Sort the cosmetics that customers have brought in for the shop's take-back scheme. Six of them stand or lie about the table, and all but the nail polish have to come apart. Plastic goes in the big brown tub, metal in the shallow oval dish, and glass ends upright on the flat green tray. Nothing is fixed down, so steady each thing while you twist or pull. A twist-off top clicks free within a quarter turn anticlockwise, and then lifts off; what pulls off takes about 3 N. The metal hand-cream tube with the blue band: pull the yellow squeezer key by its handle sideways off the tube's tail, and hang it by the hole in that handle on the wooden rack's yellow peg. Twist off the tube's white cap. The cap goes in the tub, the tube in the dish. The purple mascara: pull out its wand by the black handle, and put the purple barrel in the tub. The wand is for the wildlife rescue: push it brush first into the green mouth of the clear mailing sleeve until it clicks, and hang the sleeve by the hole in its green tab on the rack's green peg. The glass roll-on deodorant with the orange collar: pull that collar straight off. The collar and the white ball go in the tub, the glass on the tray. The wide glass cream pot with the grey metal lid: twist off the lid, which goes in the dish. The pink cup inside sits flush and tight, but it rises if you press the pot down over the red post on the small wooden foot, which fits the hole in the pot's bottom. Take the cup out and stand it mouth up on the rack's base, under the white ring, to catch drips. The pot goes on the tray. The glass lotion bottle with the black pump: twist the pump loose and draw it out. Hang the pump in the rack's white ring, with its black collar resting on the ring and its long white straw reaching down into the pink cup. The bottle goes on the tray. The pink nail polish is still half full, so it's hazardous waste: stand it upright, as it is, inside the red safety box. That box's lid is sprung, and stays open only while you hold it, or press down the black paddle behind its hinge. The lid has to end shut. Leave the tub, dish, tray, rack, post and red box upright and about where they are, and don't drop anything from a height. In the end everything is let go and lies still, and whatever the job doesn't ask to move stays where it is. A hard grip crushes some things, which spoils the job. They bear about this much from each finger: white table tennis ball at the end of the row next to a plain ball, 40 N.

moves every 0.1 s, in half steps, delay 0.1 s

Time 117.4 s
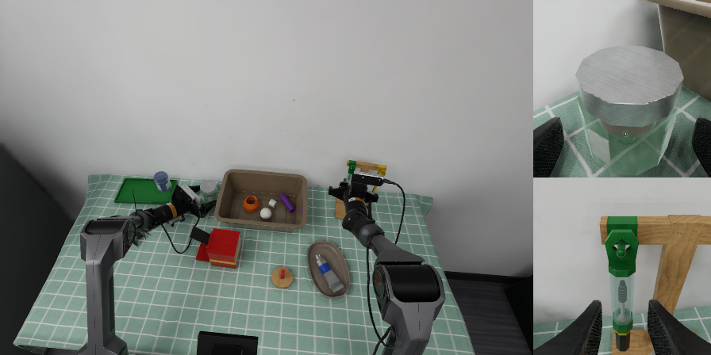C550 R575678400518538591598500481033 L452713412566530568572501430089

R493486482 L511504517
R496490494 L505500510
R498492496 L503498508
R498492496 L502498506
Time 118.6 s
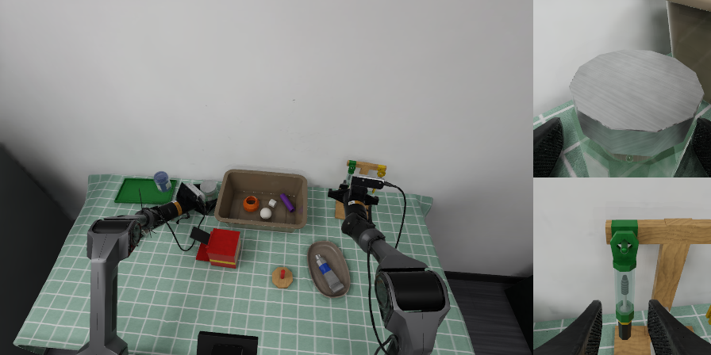C550 R574676397518536591598500480033 L454714415565531569573501431089

hold
hold
hold
hold
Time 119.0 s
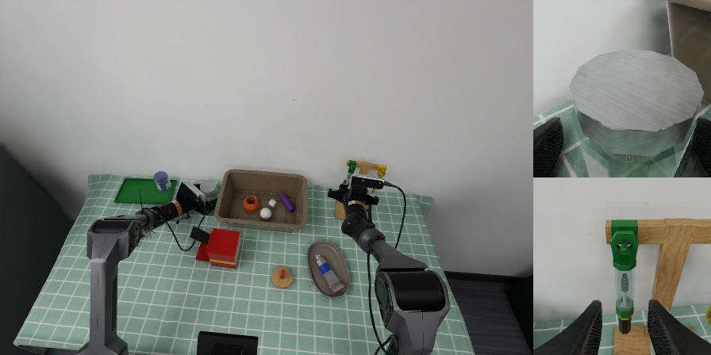C550 R574676397518536591598500480033 L454714415565531569573501431089

hold
hold
hold
hold
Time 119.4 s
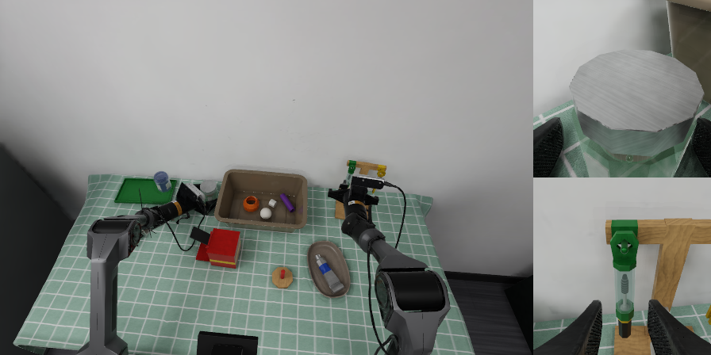C550 R574676397518536591598500480033 L454714415565531569573501431089

hold
hold
hold
hold
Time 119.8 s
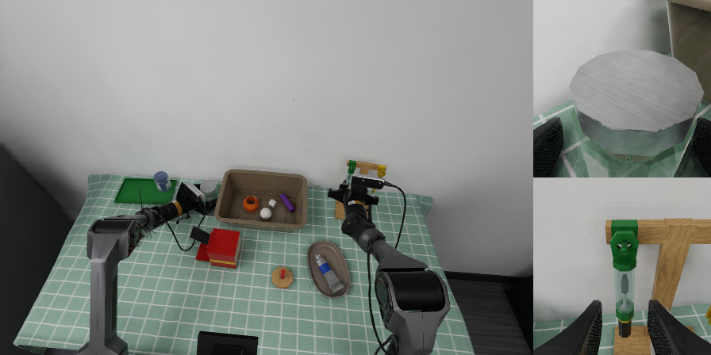C550 R574676397518536591598500480033 L454714415565531569573501431089

hold
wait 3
L500500500500500500460
L500500500500500500460
L500500500500500500460
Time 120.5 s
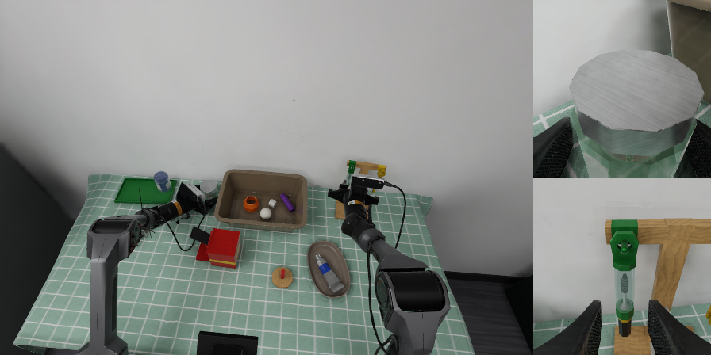C550 R574676397518536591598500480033 L454714415565531569573500431069

L498500500500500500460
L498500500500500500460
L498500500500500500460
R491500489497500510500 L500470502504500498490
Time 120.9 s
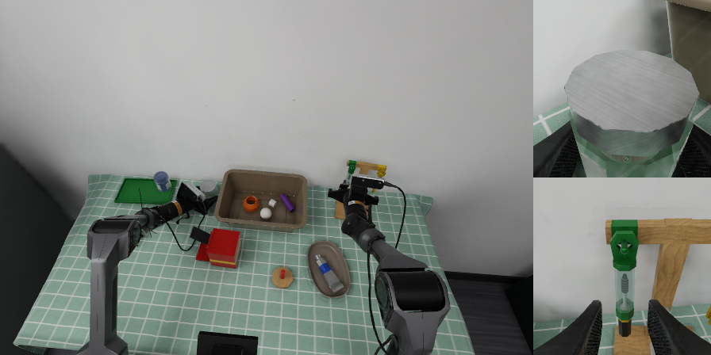C550 R574676397518536591598500480033 L455714415565531569573500431063

R482502477493498521500 L502438504508500495490
R461504455485496541513 L504396502508502495490
R441510436476492558513 L508352501512504493490
R422512413465494573518 L504322506517508487490
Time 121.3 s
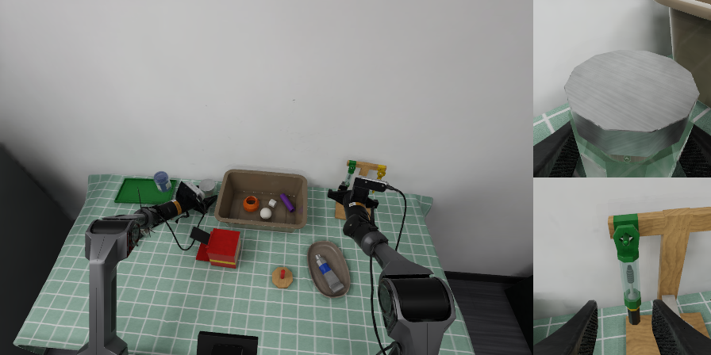C550 R572675392513541590597513480042 L454710415564532569574499432063

R409512400458496581512 L497316508519510481490
R407510402455500575517 L510338503520510477490
R428510423462504557512 L512380499519508483490
R428510417458510557507 L533392492521508482490
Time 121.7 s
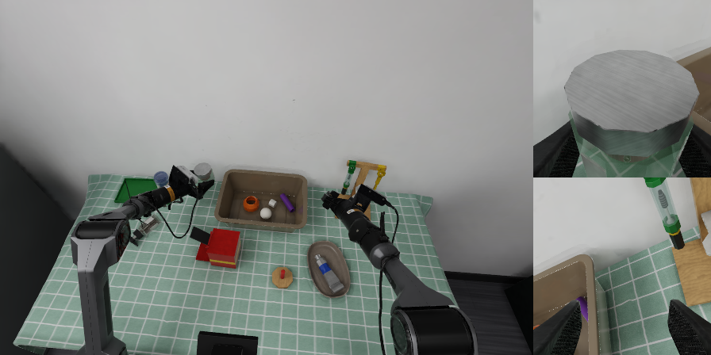C550 R561674380494557582586545476062 L454692416567526569572497431063

R421508403448516558508 L574402475523504488490
R404504386440520564507 L613404456528502494490
R397502379434526563500 L646412434529500510490
R395494379432530559500 L655422421526498522490
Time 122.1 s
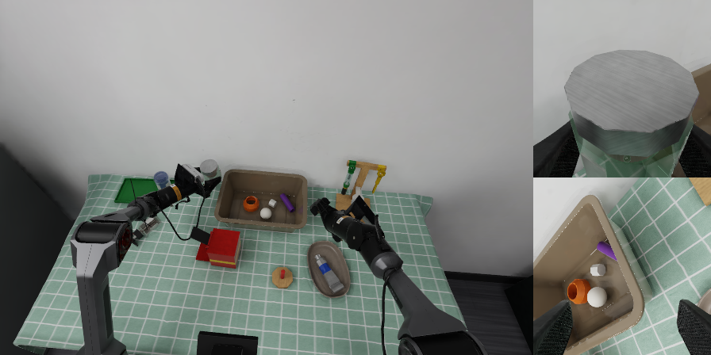C550 R548675366478571567564562455074 L461685414568520571572497431063

R406488390437530551500 L644430412528494522490
R417488400443528542500 L630434407529492520490
R438490422456522529500 L617446398537494509490
R454492441465516520500 L609454392540496503490
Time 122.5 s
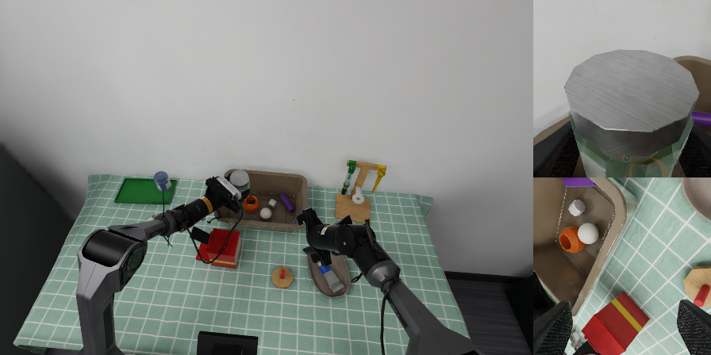C550 R531673346464582545533556424075 L488681397564524573572516432063

R474494466479510512500 L600460381540504503490
R487496483488504507500 L593460375538508505490
R493496492 L583464368531516516490
R496496494 L576470362526520526490
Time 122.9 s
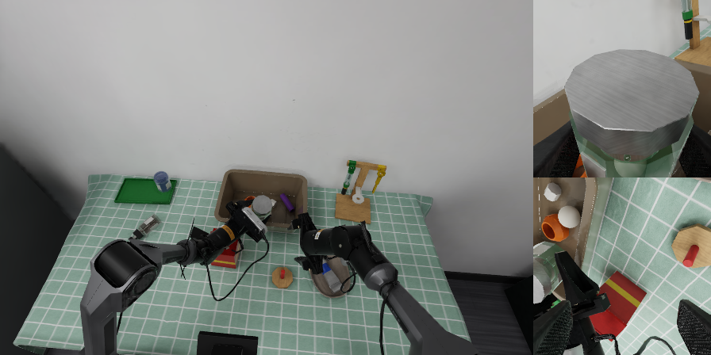C550 R527673341461584538524549416075 L505686376564522573567531432063

R498498494 L562488379518516533490
R498498496 L551506396515510537490
R498498496 L535508427512504529490
L521500452509500519490
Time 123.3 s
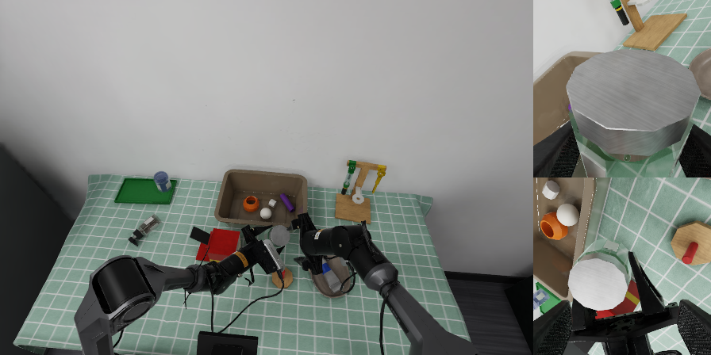C550 R526672341460584538524549416075 L515691355565534568550548428063

L513478481510498505490
L508464497512498497490
L506458506512500493490
L509456507511500491490
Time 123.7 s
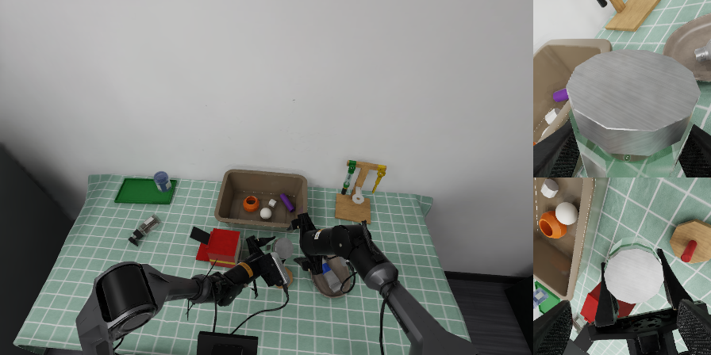C550 R526672340460584537524548416075 L516695350561541568545552428063

L508456505511500489490
L509454507511500489490
L508456505511500489490
L508464505509500491490
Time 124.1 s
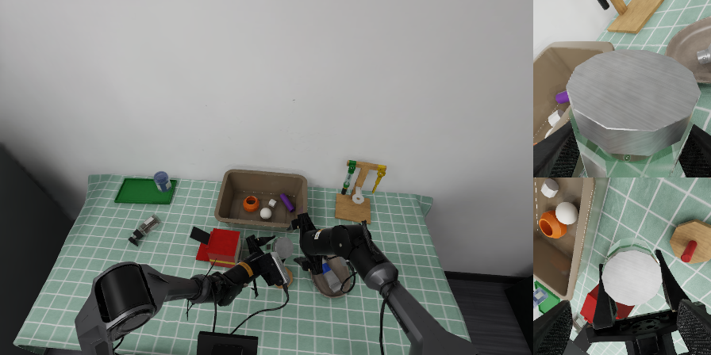C550 R526672340460584537524548416075 L516694350562539568546553429063

L506478504506500496490
L504490502
L502496500
hold
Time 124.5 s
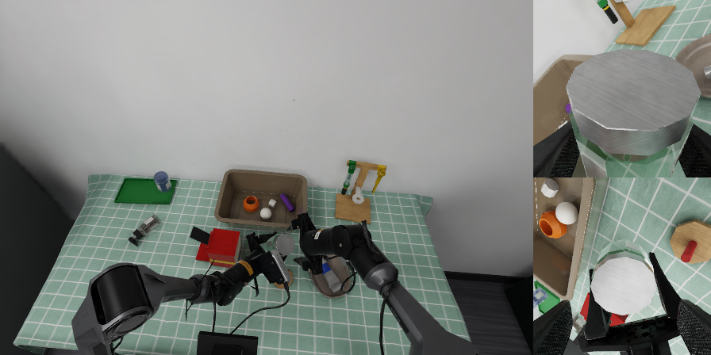C550 R526672340460584537524548416075 L517690351563535570547554430063

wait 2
R494512506
R487524513
R479540521
R474552528502502498500
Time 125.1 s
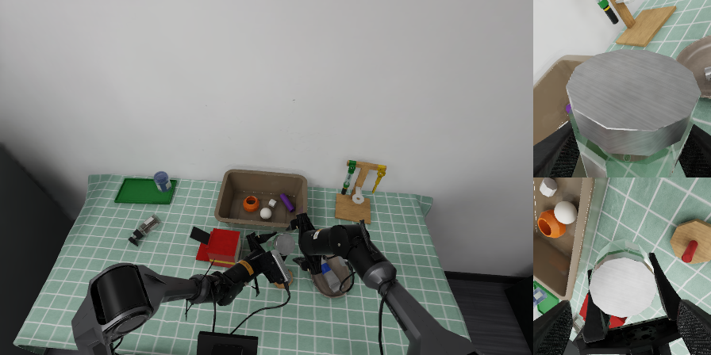C550 R525673341460584537524548416075 L517690351563535570547554430063

R478552524
R481546519
R491532513
R496520506
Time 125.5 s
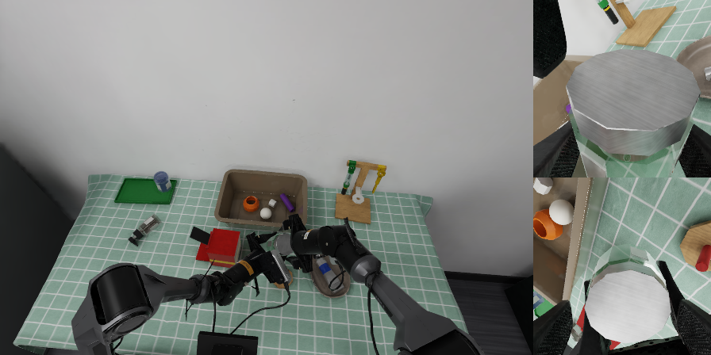C550 R521680344460584537525549416075 L517690351563535570547554430063

R500514502
R502512500
R502512500
R502512500
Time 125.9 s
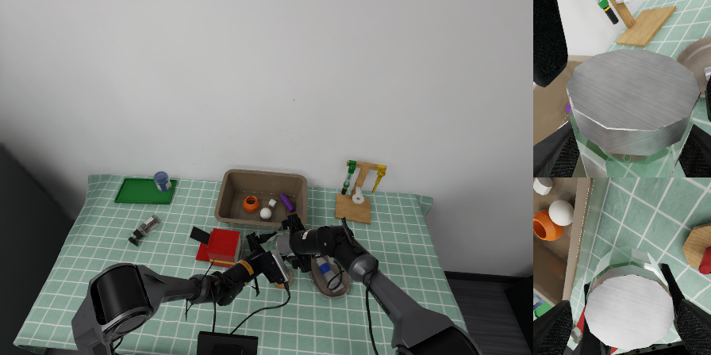C550 R521681345461584538525549416075 L517690351563535570547554430063

R500510502
R500506502
hold
hold
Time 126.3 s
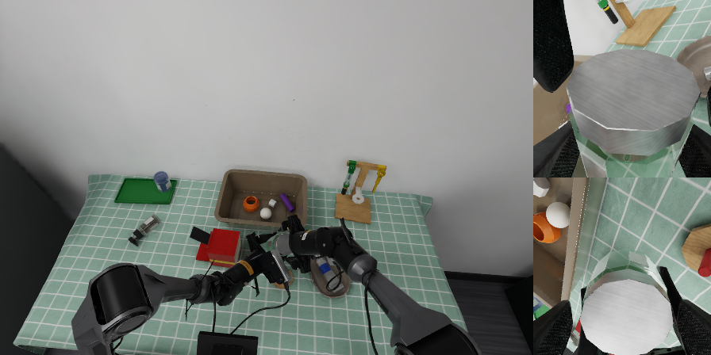C550 R521682345461584538524549416075 L517690351563535570547554430063

hold
R500500500500500500460
R500500500500500500460
R500500500500500500460
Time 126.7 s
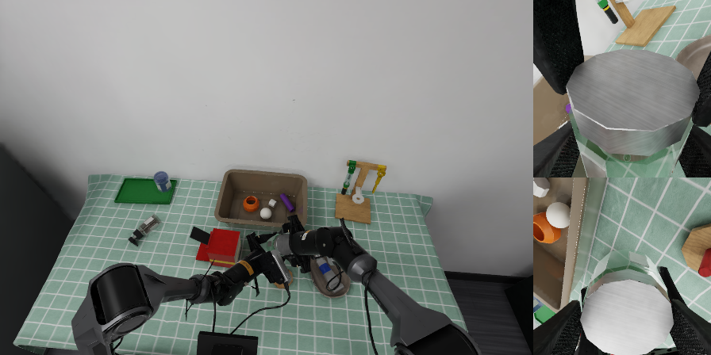C550 R521682345461584538524549416061 L517690351563535570547554430063

R500500498500500500460
R500500498500500500460
R500500498500500500460
R500500500506490496490 L498502502
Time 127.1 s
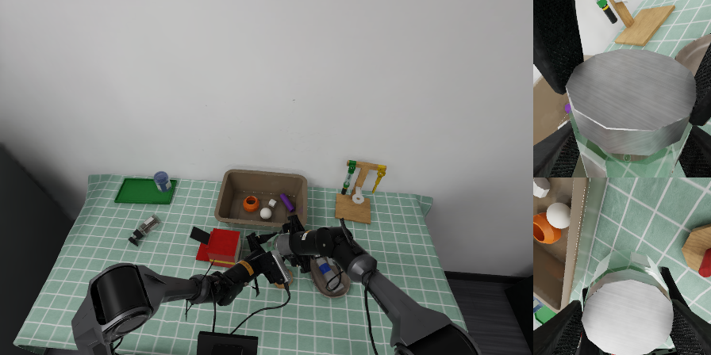C550 R521682345461584538523549416060 L517690351563535569547554430063

R500498500509480491490 L498504502
R500496502521458480490 L494512502496500502490
R502492502528444474490 L490520503494498502490
R502492504536430467490 L490524503494498504490
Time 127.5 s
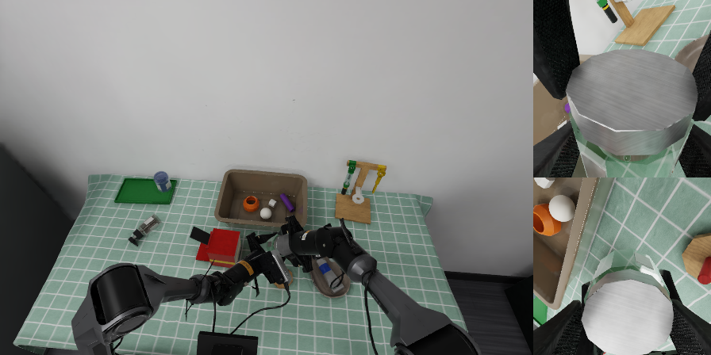C550 R521682345461584538537552423060 L517690351563535569547554430063

R502490504540424465490 L490526499492498505490
R504484500536430467490 L490526501494498504490
R506478498532438472490 L488528501494498504490
R508474497525452478490 L488526503494500504490
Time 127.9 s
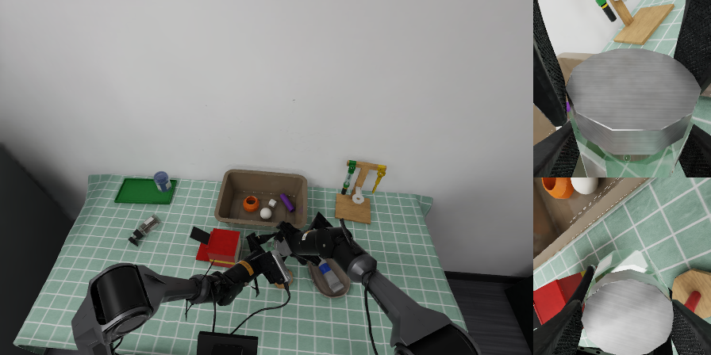C550 R521681346461584537572553455060 L517691351563536569547553430063

R510474495521462482490 L488528503496500506490
R508478497513478491490 L488528503496498506490
R506482498506490498490 L488528501496498506490
R504484500 L490528501496498506490
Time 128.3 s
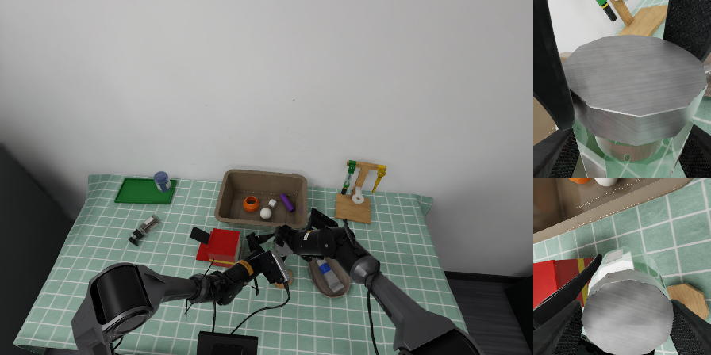C550 R521680345461584538583550475060 L517691351563536569547553430063

R504486500 L490528501496500506490
R504484500 L490522501496500504490
R502484502 L492514501
R502486502 L498508498
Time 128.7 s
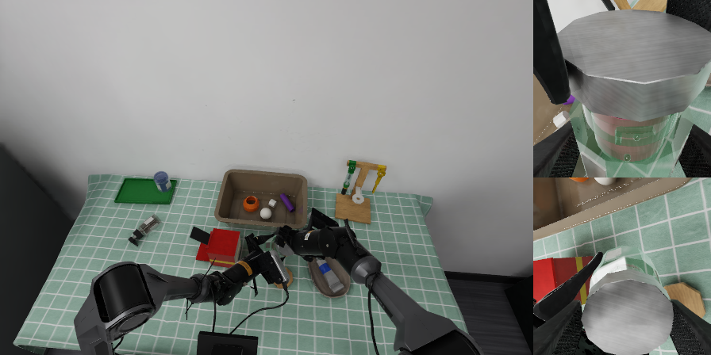C550 R522680345461584537584549476060 L515693351561538569547553429063

R500488502 L502502496
R498492502
R498496502
hold
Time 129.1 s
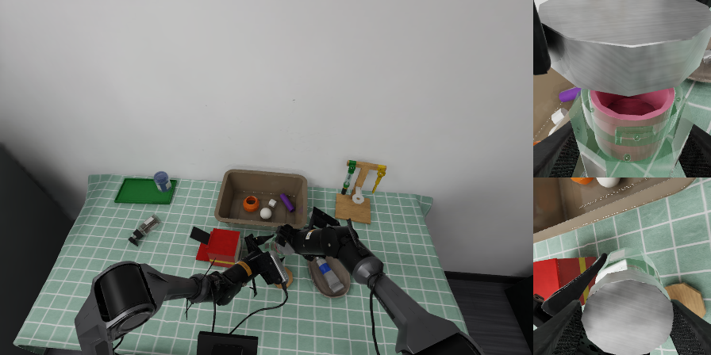C550 R522678345461584538583550476060 L515694351561539569547552429063

hold
hold
R516506501494506500490 L494500506496500496490
R534510504488514501490 L489500511493500492490
R569522505472528504490 L493496509487506485490
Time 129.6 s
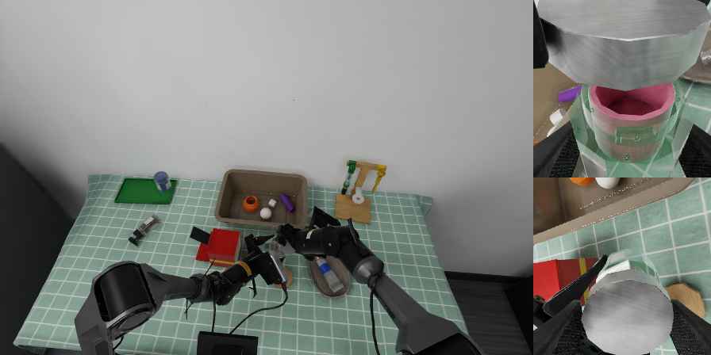C550 R523678345461584538583550475060 L515694351562539568547551428063

R595534507460538507490 L498490502482514479490
R617558512447552512490 L513480483476526472490
R627580515439560516490 L524470464472534468490
R627594515435564521490 L530462444468542466490
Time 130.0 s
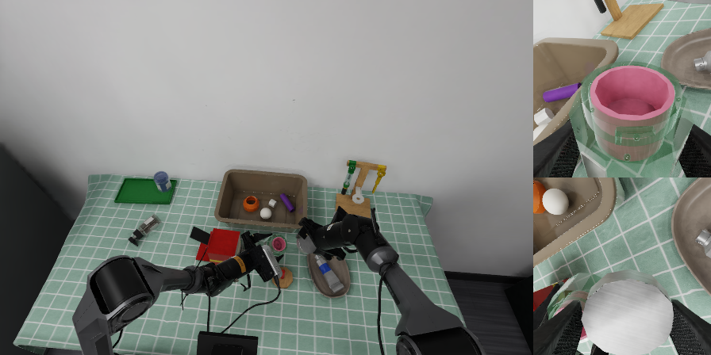C550 R536681347465588531575546453060 L514695352569539561547540421063

R623598515435566523490 L533458433466546466490
R593598511445554520490 L531460430464548470490
R567594507457542517490 L527466434464546476490
R528584500473524512490 L521484452473534482490
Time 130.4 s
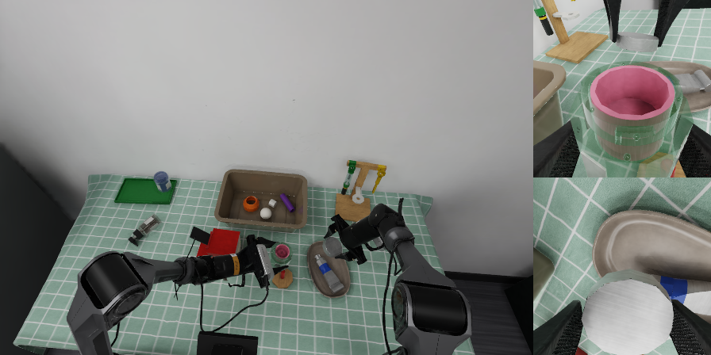C550 R559698352463592513544530415060 L519691341588535531528513405063

R502574498484512507490 L518504469481524485490
R490558499492506503490 L511528487489512491490
R490550499 L506540500496504496490
R492536495 L503536508
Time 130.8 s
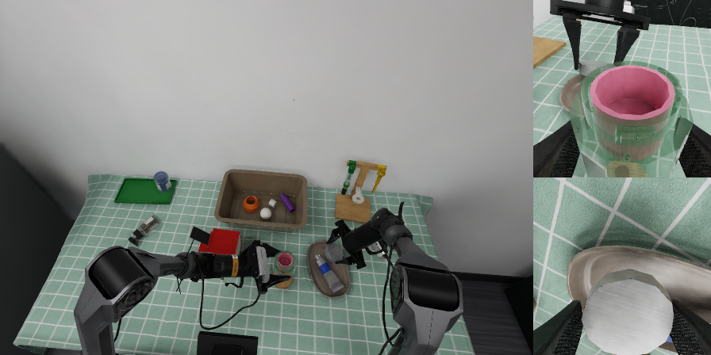C550 R561708352460591508536524410060 L521693334594532514515500401063

R491524493 L503528510
R491518491 L501512512
R493516490 L501502514502496496490
R493516490 L501496512
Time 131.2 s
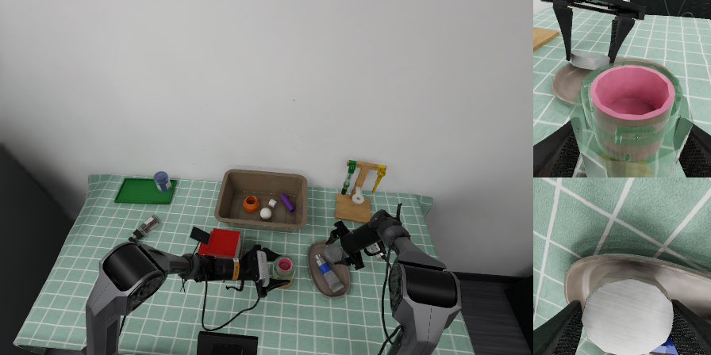C550 R561709352460591509536524410060 L522698334594533513513500401063

R493516490 L501496512
R495514492 L501496512
R498508494 L501496512
R498504498 L501496510
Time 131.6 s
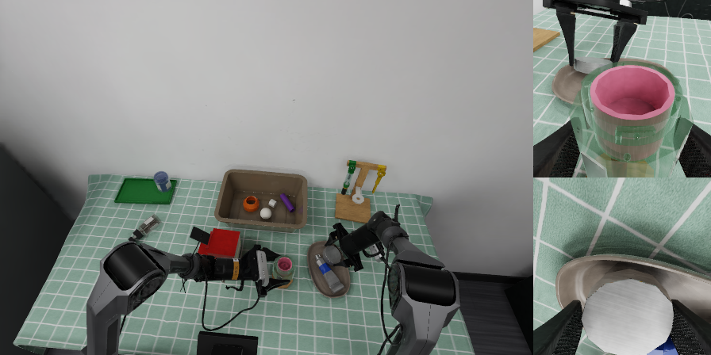C550 R560711352460591507536523409060 L522698334594532513514500401063

L503496508
L502496504
hold
hold
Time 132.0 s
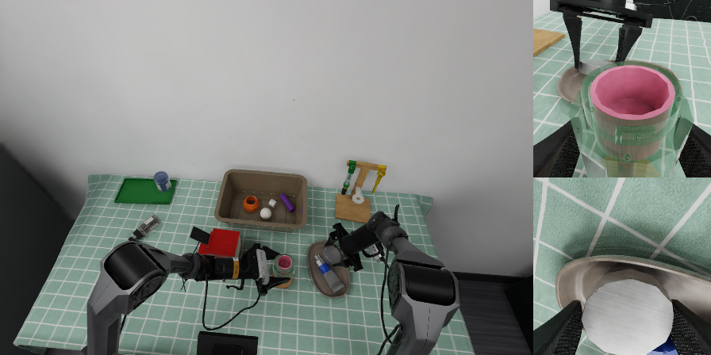C550 R560711352460591508536523409060 L522698335594531515515500401063

hold
hold
R500500498500500500514
R500500498500500500514
R500500500500500500512
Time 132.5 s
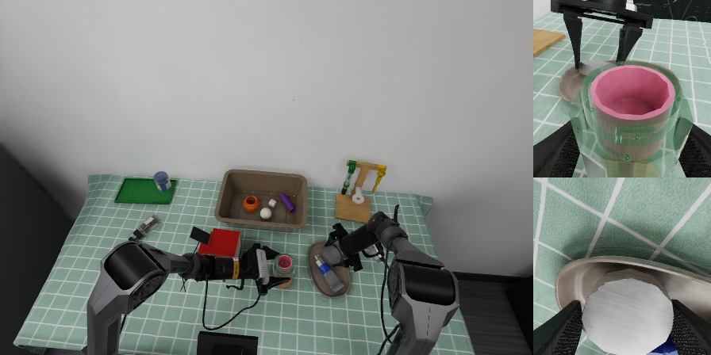C550 R560711351460591507536523409066 L522698336594531515516500401063

hold
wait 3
R510480499
R518462499
R512434495506496496500
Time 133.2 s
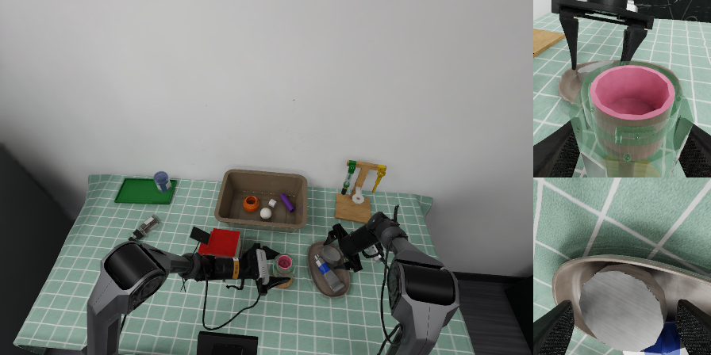C550 R560711351460591507536523409072 L522698336594531515516500401063

R510414493509492491500
R499428488520482477500
R489450485532472466500
R476474478549458450492
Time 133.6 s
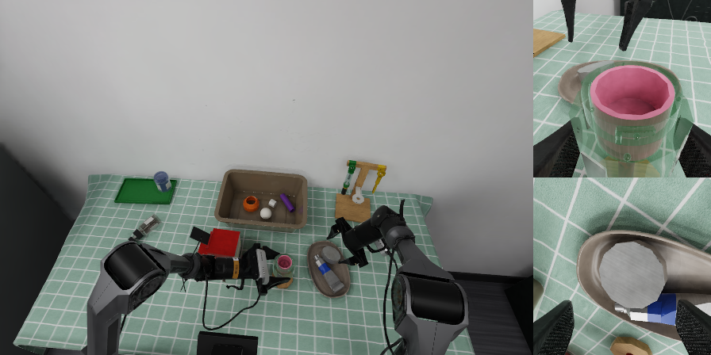C550 R560700350465593512542527413072 L522698336594531515516500401063

R472488478562448441492
R468490478574438441491
R467486480580430442495
R466480478583424450493
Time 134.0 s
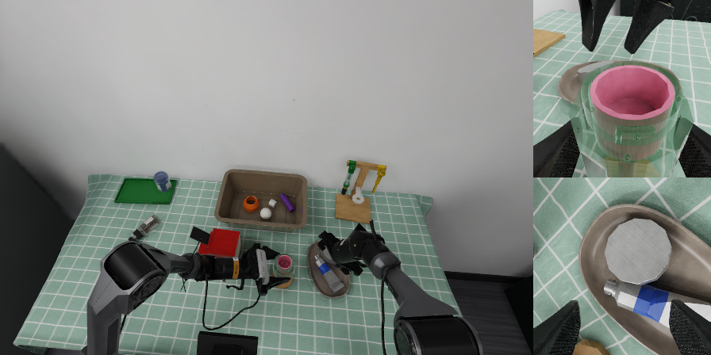C550 R554699345486593534573533440062 L522698336594531515516500401063

R462476477583418458495
R456468469578412468500
R456462471572414473500
R460466475549432485500
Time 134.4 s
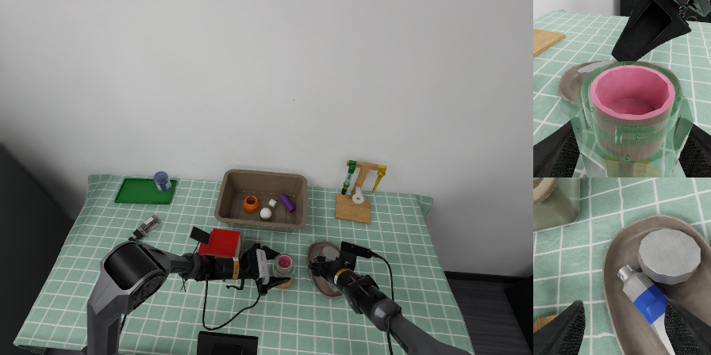C550 R550698340486577562595529485057 L522698336594531515516500401063

R447462466543426489500
R439460454545416487500
R428458447545408485500
R422458445543408485500
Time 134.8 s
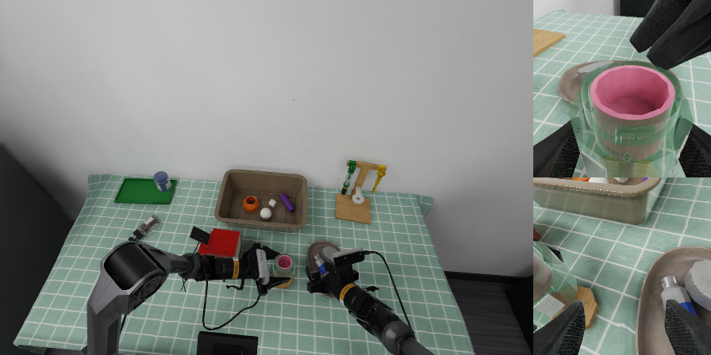C550 R542692334460560569591517539057 L522698336594531515516500401063

R437464456533428488500
R453472465525446490500
R475480482516470495500
R490486495510484497500
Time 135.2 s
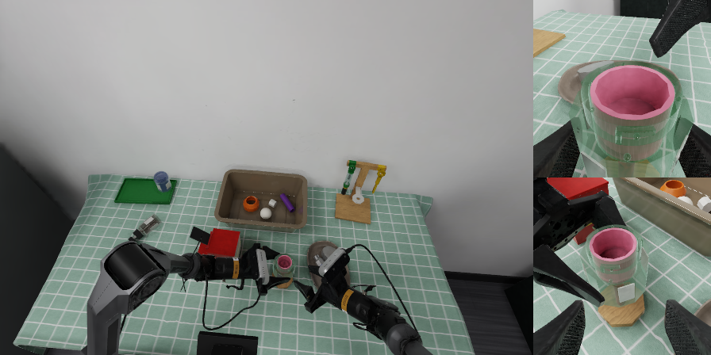C550 R532688326437552558570504572057 L522698336594531515516500401063

R498488500506494500500
R500490504504496500500
R500492504
R500490504
